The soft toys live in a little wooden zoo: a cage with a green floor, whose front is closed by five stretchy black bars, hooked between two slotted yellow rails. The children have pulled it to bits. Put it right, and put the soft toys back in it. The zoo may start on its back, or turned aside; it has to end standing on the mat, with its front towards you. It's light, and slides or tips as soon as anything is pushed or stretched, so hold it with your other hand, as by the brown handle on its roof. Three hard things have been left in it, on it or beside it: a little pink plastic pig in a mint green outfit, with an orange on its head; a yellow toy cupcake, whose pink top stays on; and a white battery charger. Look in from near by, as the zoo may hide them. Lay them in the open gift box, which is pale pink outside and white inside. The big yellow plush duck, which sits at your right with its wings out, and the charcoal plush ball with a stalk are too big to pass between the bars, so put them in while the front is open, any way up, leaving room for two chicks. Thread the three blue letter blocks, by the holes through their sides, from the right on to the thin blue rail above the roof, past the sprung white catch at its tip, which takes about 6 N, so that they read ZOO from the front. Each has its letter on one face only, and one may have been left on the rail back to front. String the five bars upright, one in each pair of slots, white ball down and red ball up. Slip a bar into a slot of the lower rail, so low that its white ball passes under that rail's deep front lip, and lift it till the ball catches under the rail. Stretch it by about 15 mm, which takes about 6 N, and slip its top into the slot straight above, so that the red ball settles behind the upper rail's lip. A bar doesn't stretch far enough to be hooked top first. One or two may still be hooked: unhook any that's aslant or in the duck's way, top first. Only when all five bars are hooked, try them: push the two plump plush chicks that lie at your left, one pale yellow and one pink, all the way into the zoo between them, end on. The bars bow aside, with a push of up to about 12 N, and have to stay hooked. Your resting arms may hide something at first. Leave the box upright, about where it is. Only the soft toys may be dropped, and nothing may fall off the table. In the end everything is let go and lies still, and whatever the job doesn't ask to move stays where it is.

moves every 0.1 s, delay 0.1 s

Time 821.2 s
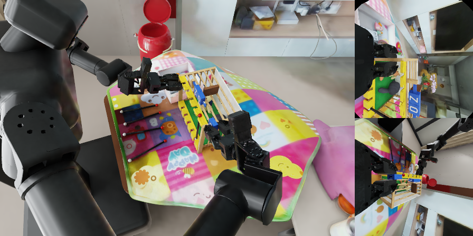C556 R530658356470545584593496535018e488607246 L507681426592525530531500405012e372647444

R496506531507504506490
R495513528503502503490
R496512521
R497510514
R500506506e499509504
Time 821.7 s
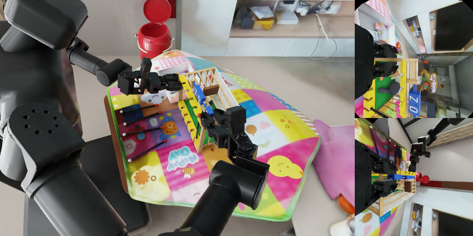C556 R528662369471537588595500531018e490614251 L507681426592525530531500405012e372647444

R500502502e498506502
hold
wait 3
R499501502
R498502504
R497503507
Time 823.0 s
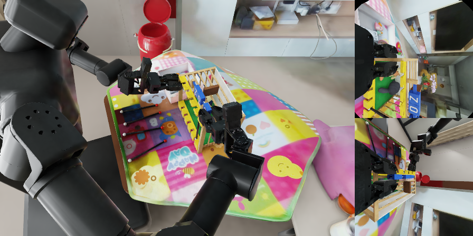C556 R526664374471537588595500531018e491616254 L507681426592525530531500405012e372647444

R499499504
R499500502
hold
hold
R498500506
R497500511
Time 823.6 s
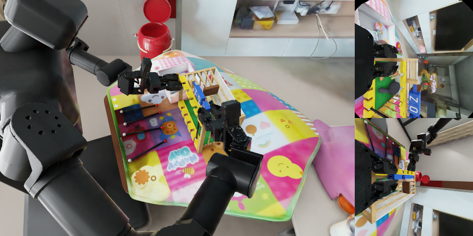C556 R526664376471538588595500531018e491617255 L507681426592525530531500405012e372647444

R495499515
R494500516
R493500517
R494501516
R494501515
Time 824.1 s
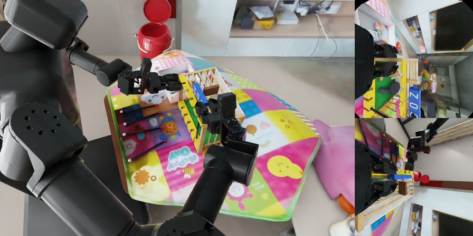C556 R523663384471537588595500531018e493618259 L507681426592525530531500405012e372647444

R495500513
R497500507
R499500502
hold
hold
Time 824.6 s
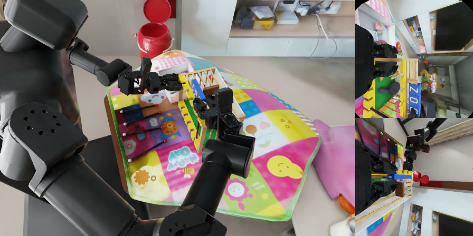C556 R522663387471538588595500531018e494619261 L507681426592525530531500405012e372647444

R499500501500500500514 L500500500500500500522
R499500501500500500511 L500500500500500500522
R499500501500500500509 L500500500500500500519
L500500501500500500508
hold
hold
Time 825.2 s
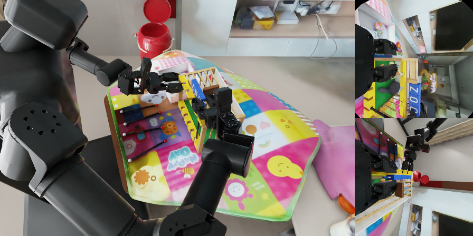C556 R522663387471537588595500531027e493619260 L507681425592525530531500405032e372647444

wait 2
R503496493
R505493488
R510483478 L494498498
R511476471500502500500 L488497496
R509472490498512503507 L473495490500501501500
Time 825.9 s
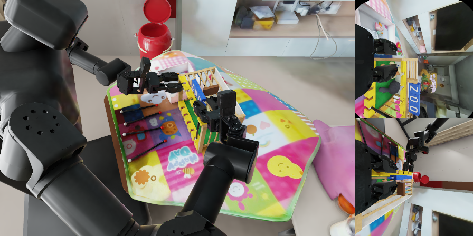C556 R525658379472538588595501530027e493616257 L505680425592525530531500405032e370645446

R501473514497519506507 L462494486499501502500
R491477522497515504505 L464506476493505508491
R493485517497512503500 L471518468487509513491
R495488516497512503500e501503503 L479523466484511516493e492487508
R496488516497512503500e503505507 L483526466483512517500e497491507
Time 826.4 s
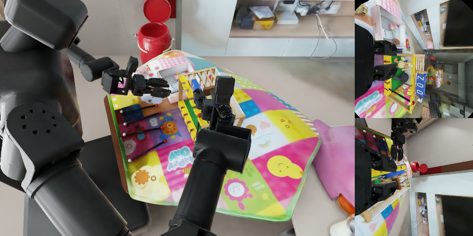C556 R526650386497543590599510499033e492611253 L489685412589544513521488403025e364638450

R495490514497511504500 L485525468484510517500
R498495510496512503500 L486525469486509518500
R499496509495512503500 L490521468488506518500
R498495510496511503500 L492520469490503519500
R500497508495511502500 L494519467492500520500
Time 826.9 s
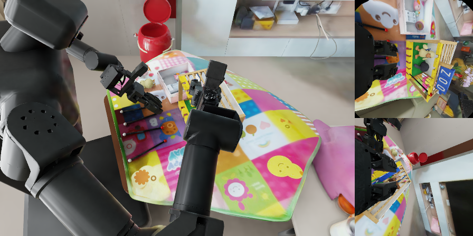C556 R525647392514550585596516475033e494613258 L481699394568573487516469406024e370641449

R501501504494511503500 L496518468495498521500
R501501504494511503500 L498515466498495521500
R502501504494512503500 L499515466501492522500e543539451
R502501504494511503500 L498514463502492524500e548534446
R503503503494511503500 L498514463503491525500
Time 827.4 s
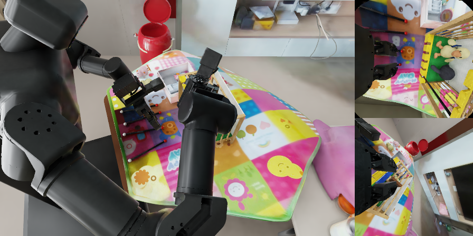C556 R525649393528561574587517453033e498615266 L477710379532594493539480410024e391654437

R503504503494512503500e505509520 L501509471503493518500
R502504503494512503500e504510521 L500509487506497513500e579466534
R502505504492517505500 L499509493506499510500
R504507504489522506500 L500507491504498510500
R502508507488523507500 L500505490503498509500e541481497
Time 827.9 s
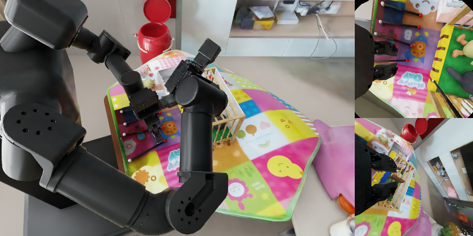C556 R527651394543574552567513427033e502616280 L476714367506600497552495415024e420648440

R503508506487523507500 L501504492503498507500e533484495
R503508505488522506500 L501503496502499503500
R504507505489521506500e518447531
R505505501492515503500 Le512488504
R508501499494509499500 Le515485505
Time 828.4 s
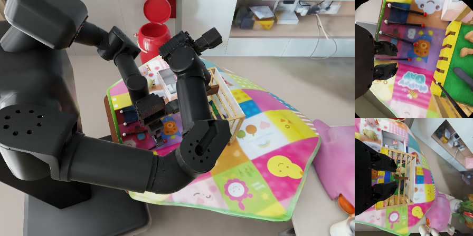C556 R528655397547586520535502406033e506608298 L476715365500600499554499416024e431642439

R502503499497504500500e503483507 L502499502
R502499500 L500499501
hold
hold
hold
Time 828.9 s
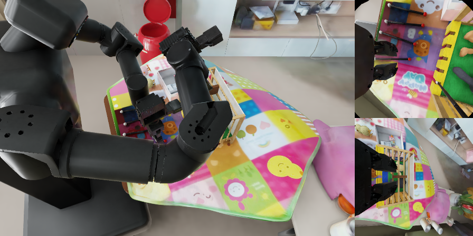C556 R529655396548586516532500405033e507601302 L476715365500600500554500416024e434640440

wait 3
R503507502 L500507501
R506513503500500501500 L500514501
R509522504e500494505 L499523501
R512528505e500493507 L498527500e506497497
R513523502 L498523500e509494498
R510518501 L501516502
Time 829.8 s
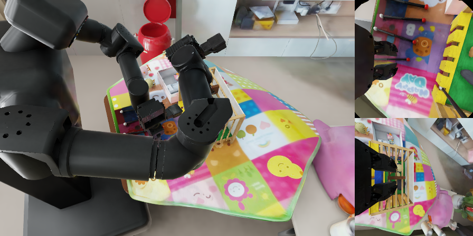C556 R533665399547587516532500405033e507600303 L476725366500600500554500416024e435640439

R505510501499500501467 L501508500500500500475
R500505500499500501467e500496502 L500502499500500500475
R500501501500500500475e501495501 L499500498500500500484
R500499501500500500489 L499501499500500500492
R500499501500500500488 L499501499500500500492
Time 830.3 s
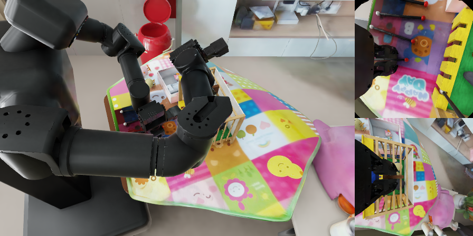C556 R535668399546587515531500405012e507599304 L476727366501600500554500416008e436639439

R500499501500499500488 L499500499500500500492
hold
hold
hold
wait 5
L500494499
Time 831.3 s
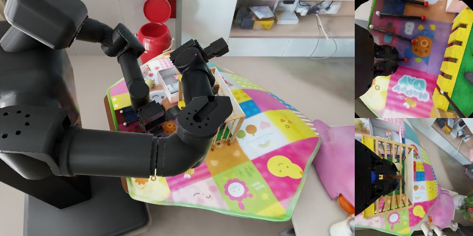C556 R535668399546587516532500405012e507599304 L476727366501600501554500416008e436639439

L500488499
L504477501500501495492
L508470503500502491492e505484514
L513468504501505481492e501483518
L518469506502507472492
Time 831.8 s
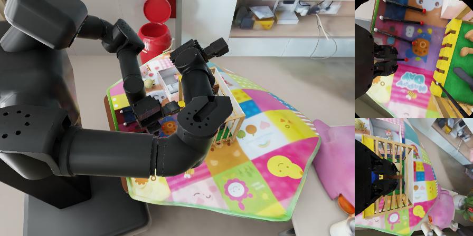C556 R535668399546587516532500405012e507599304 L479715367516599501551493414008e435636443

L513472505501508471492
L512472505501508472492
L513474506504506472493
L514476506505505472493
L511482506507504473492
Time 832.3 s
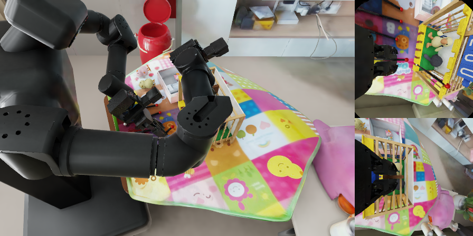C556 R535668399546587516532500405012e507599304 L488699369565576501530475408008e429636448

L512485508509502474492
L513489506511500475492e478526488
L514491505512498475492e473530483
L513496508514494476492
L515497507515493476492
